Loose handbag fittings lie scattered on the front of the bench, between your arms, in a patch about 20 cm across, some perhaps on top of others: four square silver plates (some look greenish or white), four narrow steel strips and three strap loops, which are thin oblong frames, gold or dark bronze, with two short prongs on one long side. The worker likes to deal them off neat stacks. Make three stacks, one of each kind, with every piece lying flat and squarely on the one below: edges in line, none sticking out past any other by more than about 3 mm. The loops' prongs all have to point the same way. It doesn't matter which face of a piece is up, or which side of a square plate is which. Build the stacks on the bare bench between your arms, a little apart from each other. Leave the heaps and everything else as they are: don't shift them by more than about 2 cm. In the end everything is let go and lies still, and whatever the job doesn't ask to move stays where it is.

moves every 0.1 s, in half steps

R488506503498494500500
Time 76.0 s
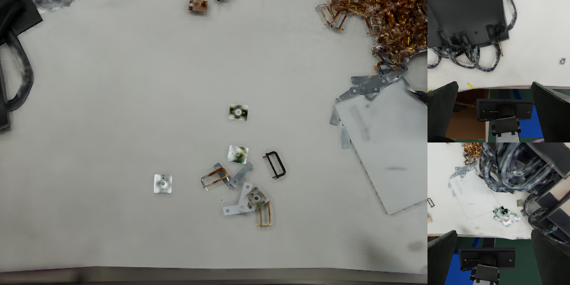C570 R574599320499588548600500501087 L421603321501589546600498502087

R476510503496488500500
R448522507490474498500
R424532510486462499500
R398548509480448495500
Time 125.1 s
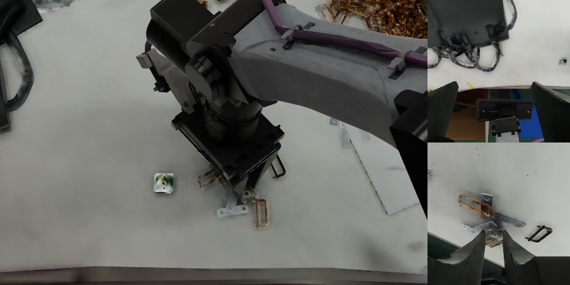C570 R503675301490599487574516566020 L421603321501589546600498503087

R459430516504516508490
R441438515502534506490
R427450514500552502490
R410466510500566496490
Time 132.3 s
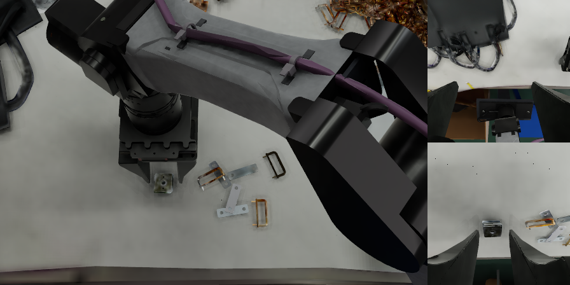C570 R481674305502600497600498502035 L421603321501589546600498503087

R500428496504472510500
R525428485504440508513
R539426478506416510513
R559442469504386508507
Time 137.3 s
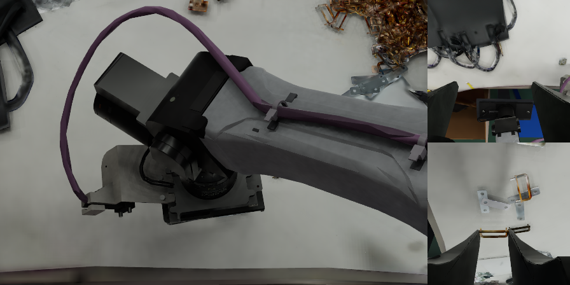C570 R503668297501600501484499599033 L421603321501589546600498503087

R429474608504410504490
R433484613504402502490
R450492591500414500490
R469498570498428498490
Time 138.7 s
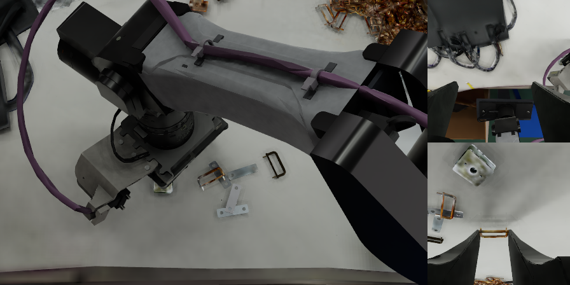C570 R490673317502600501427501569033 L421603321501589546600498503087

R506498508
R504498504
hold
hold
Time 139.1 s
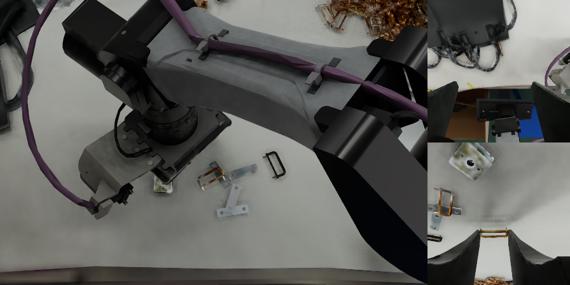C570 R491674318502600501428501569033 L421603321501589546600498503087

hold
R498504494
R496508490
R496510490
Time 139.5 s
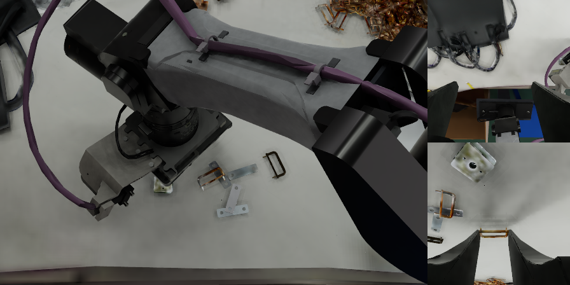C570 R491674317502600500428501569033 L421603321501589546600498503087

R494512492
R492510494
R492510496
R492508496
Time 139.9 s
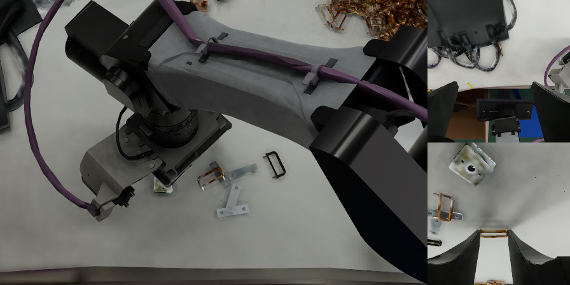C570 R491675317502600500428501569033 L421603321501589546600498503087

R492508496
R492504496
R492502496
R492502496
R492502496
R494502496
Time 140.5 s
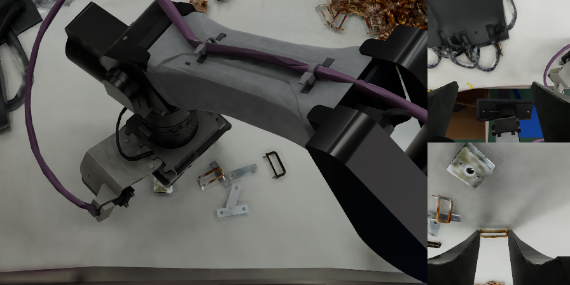C570 R491676317502600500428501569033 L421603321501589546600498503087

R496502498
R496500498
R496500498
R496498498
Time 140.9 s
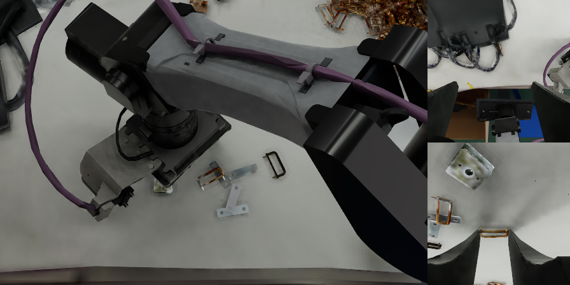C570 R491676317502600500429502570033 L421603321501589546600498503087

R496498498
R496498498
hold
hold
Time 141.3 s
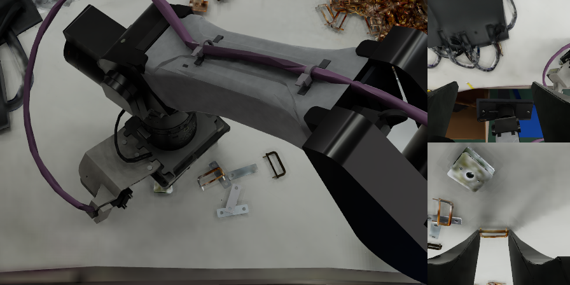C570 R490676317502600500428502570033 L421603321501589546600498503087

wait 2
R498498502500500502516
R498498500500500502516
R500498500500500500514
hold
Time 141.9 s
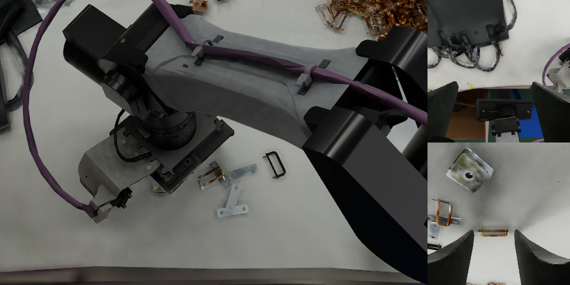C570 R490676317502600500428501570048 L421603321501589546600498503087

R500488506502500502500
R498478510502502504500
R495462512504502506500
R489444515504502508500
R494432492502510508500
R499424470502520508500
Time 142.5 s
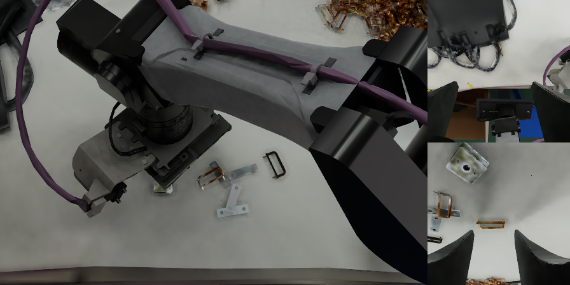C570 R490672317502600500430502571048 L421603321501589546600498503087

R505426442502536508483
R504432422504550508483
R514462421500552504490
R525492429498550498500
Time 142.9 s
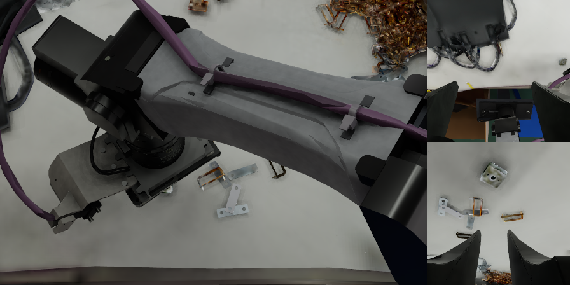C570 R489665306499600501445499583031 L421603321501589546600498503087

R526520455496536494500
R523532475498522494500
R508532496500512500500
R504536500500506500500
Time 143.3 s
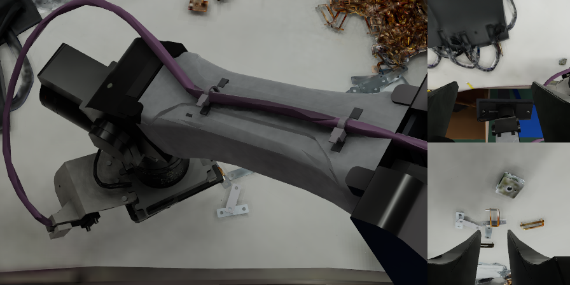C570 R490669303500600501455499589031 L421603321501589546600498503087

R506528500
R512522495498502494500
R514514495498502494500
R514510495
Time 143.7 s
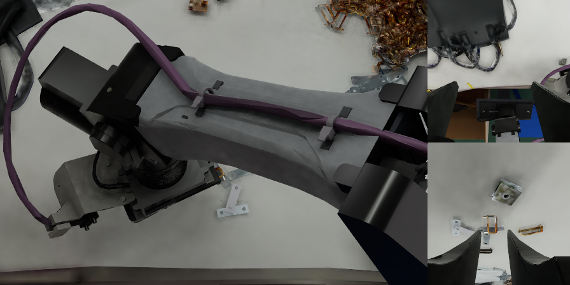C570 R489671303500600501455499589031 L421603321501589546600498503087

R512510495
R512510495
R510508498
R508506498
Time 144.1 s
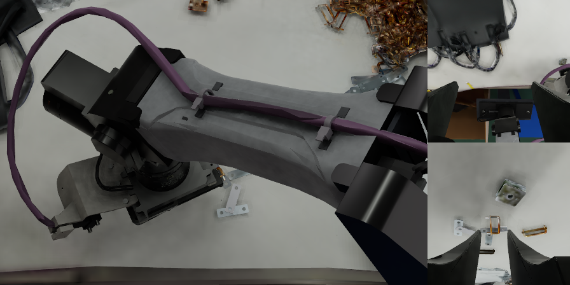C570 R490672302501600500456501590031 L421603321501589546600498503087

R506502500
hold
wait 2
R506506504500502498500
R512512507
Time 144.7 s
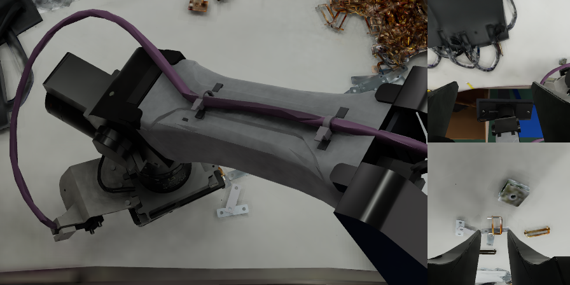C570 R491673302502600499456501590031 L421603321501589546600498503087

R510516508
R506518504
R502516506
R502514508
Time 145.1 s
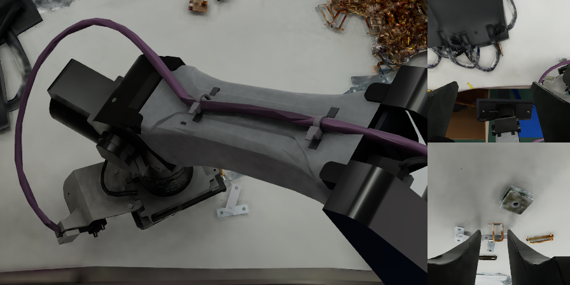C570 R491675302502600499456502590031 L421603321501589546600498503087

R500510508
R500508508502502502500
R500504508
R502502506
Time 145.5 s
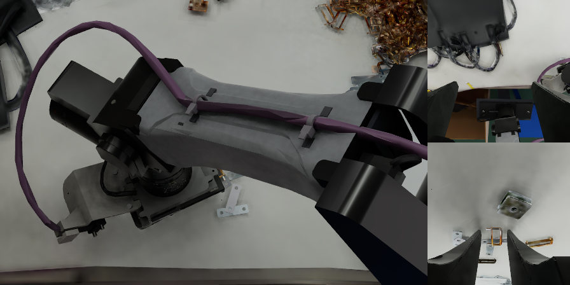C570 R491676302502600499456501590030 L421603321501589546600498503087

R504502506
R504502506
R504502506
R504502506
R504502506
R504502506
R504502506500500500470
R504502506500500500470
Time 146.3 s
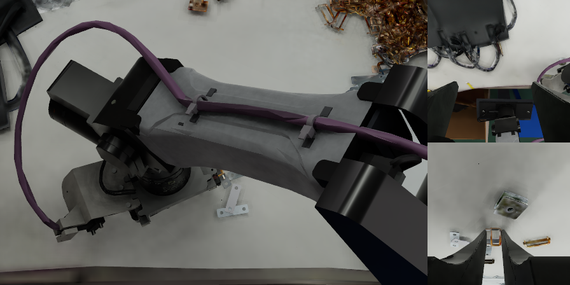C570 R490676303501600501456500590017 L421603321501589546600498503087

R506502502498500500484
R506502502498500500484
R506502502498500500484
R496490500500500502490
R486478499502498504490
R484460501502498506490
R482444503504500508490
R479432517504514510490
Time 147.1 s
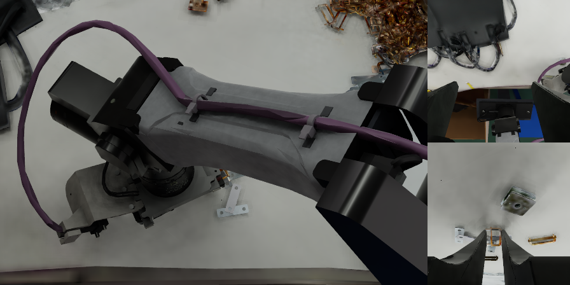C570 R492675302504600499457503590017 L421603321501589546600498503087

R471424531507530514490
R476430545507562514490
R487446553505590512490
R493464556505616512490
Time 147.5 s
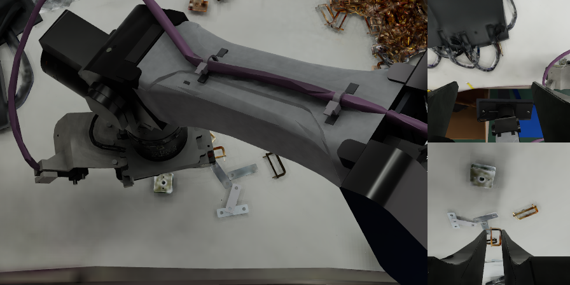C570 R491667309500600501485499599017 L421603321501589546600498503087

R497482556503630512490
R495488552503632514490
R489484555505628518490
R486490543505604516490
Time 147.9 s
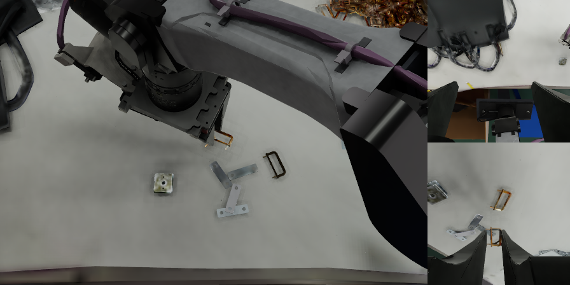C570 R493667315498600502541499591017 L421603321501589546600498503087

R484500537505582516490
R481512525505552512490
R483522515504530508490
R484524509502516506490
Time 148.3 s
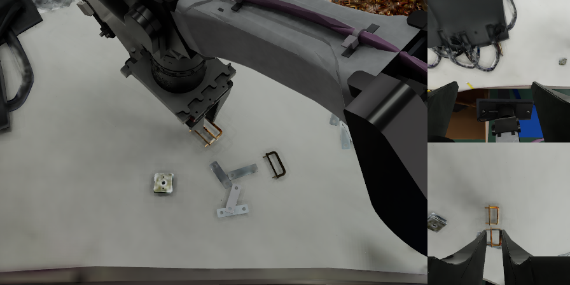C570 R491670320493599507568500573017 L421603321501589546600498503087

R486524511502508504490
R488514509504504504490
R492504506
R496500502
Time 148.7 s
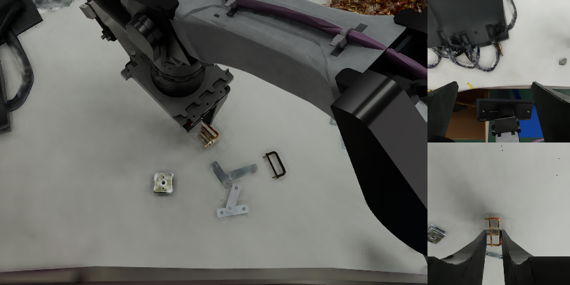C570 R490673321492599508570500572017 L421603321501589546600498503087

R494496504
R494496504
R494494504
R494496504
R494496504
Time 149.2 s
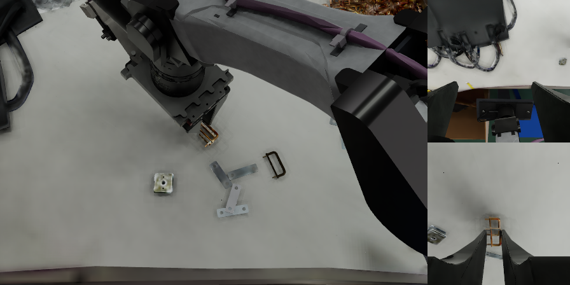C570 R490673321491599508570500571017 L421603321501589546600498503087

R496496504
R496496502
R496496502
R496496502
R496496502
R496496502
R496496502
R496496502
R496496502
R498496504
R498496504
R498496502
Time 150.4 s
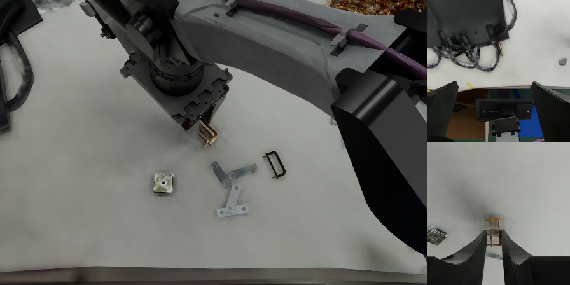C570 R490672321491599509570500571017 L421603321501589546600498503087

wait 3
R500504496498498500490
R498508492498496498490
R498512492
R502516494
R500518496
R500520496498496498490
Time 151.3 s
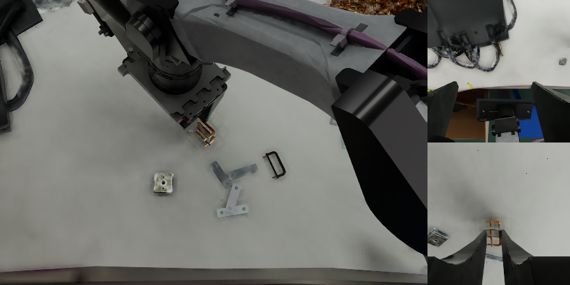C570 R489672322490599510570500571017 L421603321501589546600498503087

R502518494
R504518492
R506516492
R506516492
R506516492
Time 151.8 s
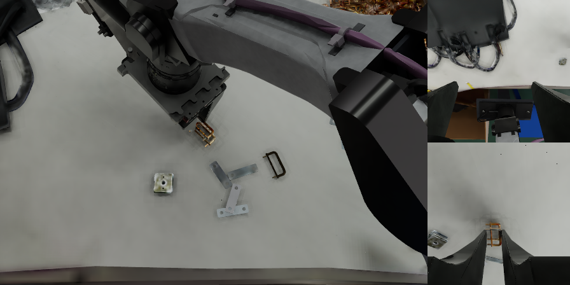C570 R489673322490599510570500571017 L421603321501589546600498503087

R506514492
R506512492
R504508492
R506508492
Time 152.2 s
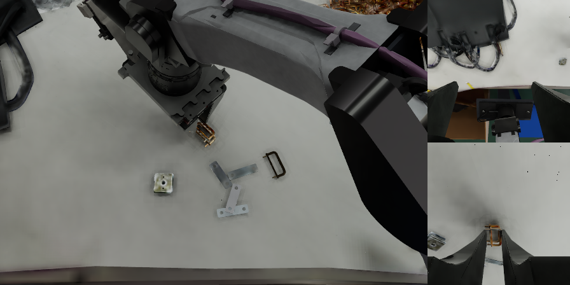C570 R489674322490599510569500572017 L421603321501589546600498503087

R504506494
R502504494
hold
hold
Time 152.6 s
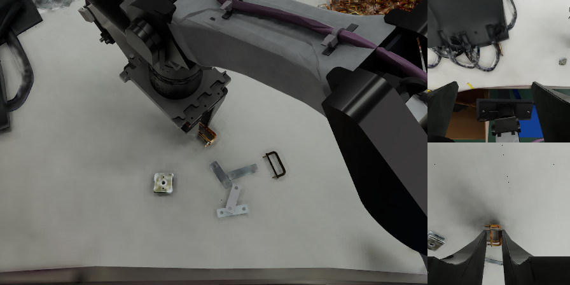C570 R489675321491599509569500572017 L421603321501589546600498503087

hold
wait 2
R500498500500500500516
R500498500500500500516
R500498500500500500514
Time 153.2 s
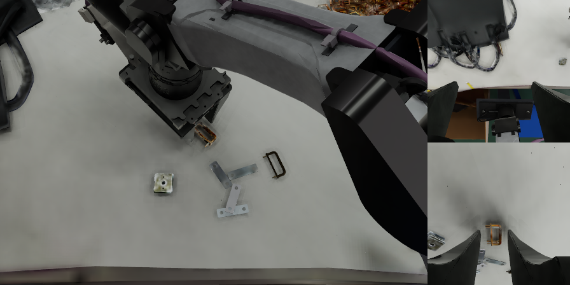C570 R489675321491599509569500572032 L421603321501589546600498503087

hold
R498490506502502502500
R497480512504502504500
R495466514504502504500
R493450514504502506500
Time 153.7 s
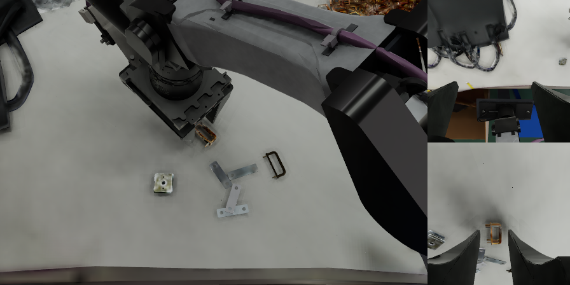C570 R490674321492599508569500572033 L421603321501589546600498503087

R498434504502514508500
R506424494502528510500
R517422471501556512487
R524422457499582514487
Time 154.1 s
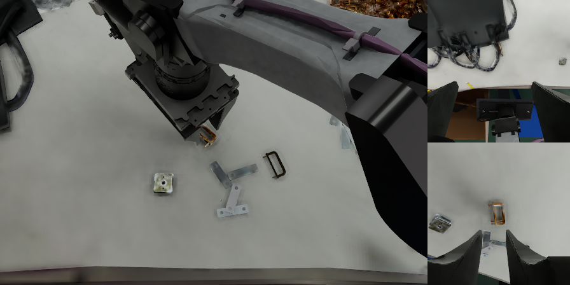C570 R492669317493600506578502562024 L421603321501589546600498503087

R529444439493604512493
R529466431488618509500
R529478429486620505500
R525480433486620503500
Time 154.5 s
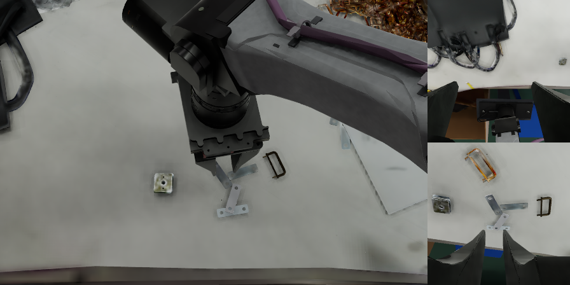C570 R499666304496600503599504514020 L421603321501589546600498503087

R519484445490600498500
R516492457492580496500
R513508473496552496500
R509520486496532496500
